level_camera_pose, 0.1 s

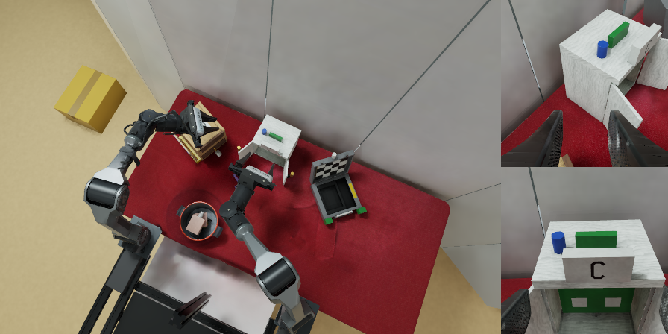R 21 1070 326, 42 32 85, 89 1 -45, 84. L -136 1019 442, 84 50 20, 22 1 -98, 29. Camera 1290, -1 96 27, 100 1 0
R505767331542532585589501455084 L466755361584550520522501402029

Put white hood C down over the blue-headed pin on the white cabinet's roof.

R505765329544532584589501454084 L466755361584550520522501402030
